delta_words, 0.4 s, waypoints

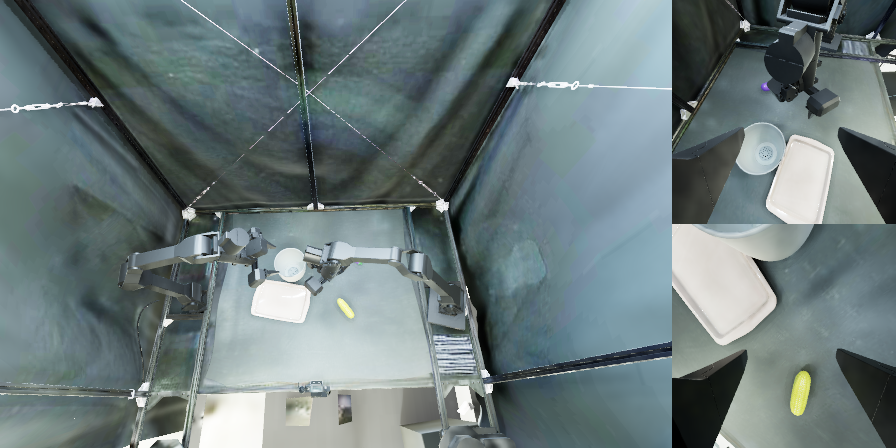R -47 1161 398, -22 97 -10, 68 22 70, 85. L -205 962 407, 73 67 16, 21 0 -98, 86. Camera 1266, 0 87 49, 100 0 0

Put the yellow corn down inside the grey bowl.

R right 61 down 40 near 52 tipnear 10 cw 4 tipright 27 open 1 L right 0 tipaway 0
